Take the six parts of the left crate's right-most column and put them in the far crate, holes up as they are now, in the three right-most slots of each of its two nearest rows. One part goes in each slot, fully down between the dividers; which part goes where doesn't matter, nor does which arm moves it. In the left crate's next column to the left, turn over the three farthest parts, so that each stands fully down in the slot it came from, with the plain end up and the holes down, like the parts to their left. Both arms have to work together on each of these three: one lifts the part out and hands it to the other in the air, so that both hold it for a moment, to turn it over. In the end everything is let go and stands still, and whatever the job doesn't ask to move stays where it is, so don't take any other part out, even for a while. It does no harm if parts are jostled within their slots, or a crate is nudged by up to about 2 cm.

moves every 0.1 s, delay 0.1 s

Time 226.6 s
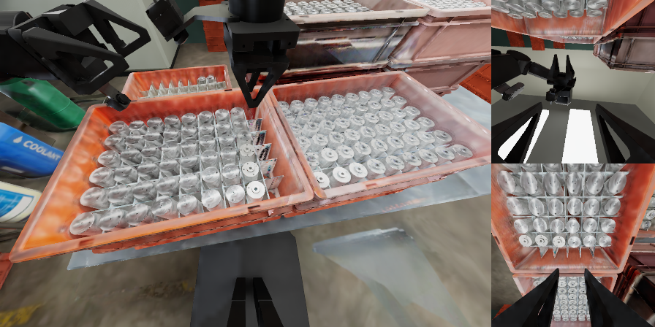C560 R503539305498600500481500598038e578466296 L462524314600499500500500600083e372512256

hold
hold
hold
hold
hold
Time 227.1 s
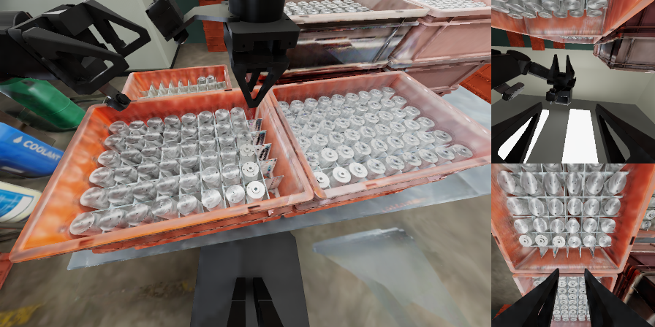C560 R503539305498600500481500598038e578466296 L462524314600499500500500600083e372512256

hold
hold
hold
hold
hold
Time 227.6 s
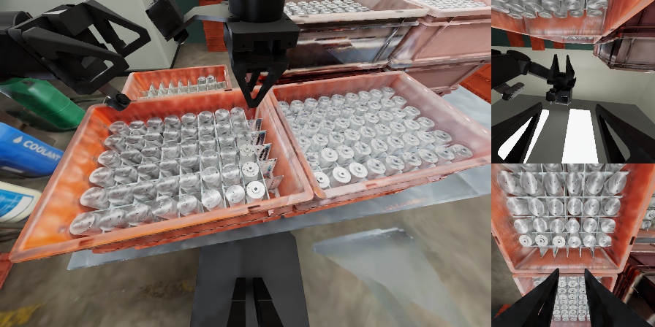C560 R503539305498600500481500598038e578466296 L462524314600499500500500600083e372512256

done
